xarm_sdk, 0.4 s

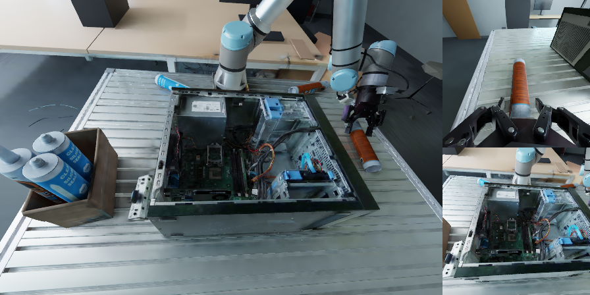R 316 473 27, 66 -10 -75, -14 -99 0, 76. Camera 737 -123 486, -60 11 -80, 5 99 10
arm.set_servo_cartesian([316.0, 473.2, 27.1, 180.0, -41.8, -8.2])
arm.set_gripper_position(741)

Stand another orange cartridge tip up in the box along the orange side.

arm.set_servo_cartesian([316.4, 473.2, 20.0, 180.0, -42.0, -8.6])
arm.set_gripper_position(479)
